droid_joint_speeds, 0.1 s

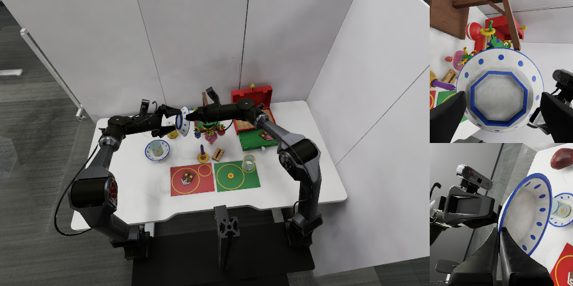R joints 28 113 -92 82 53 -30, 380 78 306, 13 95 -27, 37 -30 -88, 3. L joints -1 92 -68 -72 58 14, 394 137 280, 41 -80 -43, 16 -40 90, 82. Camera -181 10 975, 55 -2 -84, -7 -100 -1

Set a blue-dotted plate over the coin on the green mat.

[0.03, 0.03, -0.06, -0.17, 0.02, 0.13, 1.00, 0.18, -0.48, 0.23, 0.69, 0.09, -0.19, 0.17]
